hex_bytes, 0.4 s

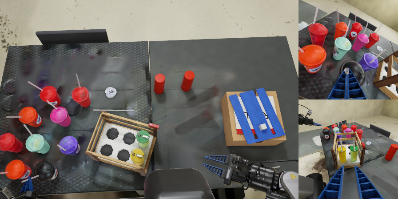R 214 992 158, -88 34 34, 36 1 93, 23. L -499 1102 102, -13 42 90, 87 -38 30, 0. Camera 1308, -1 92 38, 100 1 0

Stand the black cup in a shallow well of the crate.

800800800800800800C36A0ABFC7D648E6669B5FFF
